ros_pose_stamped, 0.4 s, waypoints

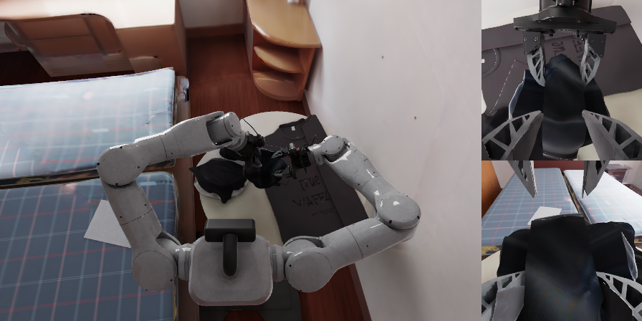R 391 -158 223, 0 85 -53, 100 0 0, 60. L 389 -93 293, 2 -50 -86, -100 -5 0, 43. Camera -84 -33 1200, 46 1 -89, 1 -100 -1
right_pose: {position: {x: 0.3912, y: -0.1577, z: 0.2233}, orientation: {x: -0.621, y: -0.618, z: -0.341, w: 0.342}}
right_gripper: {position: 0.0598}
left_pose: {position: {x: 0.3890, y: -0.0931, z: 0.2926}, orientation: {x: 0.699, y: -0.665, z: 0.189, w: 0.180}}
left_gripper: {position: 0.0425}

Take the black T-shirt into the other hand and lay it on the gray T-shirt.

right_pose: {position: {x: 0.3912, y: -0.1577, z: 0.2234}, orientation: {x: -0.621, y: -0.618, z: -0.341, w: 0.342}}
right_gripper: {position: 0.0191}
left_pose: {position: {x: 0.3891, y: -0.0884, z: 0.3020}, orientation: {x: 0.700, y: -0.665, z: 0.190, w: 0.179}}
left_gripper: {position: 0.0435}
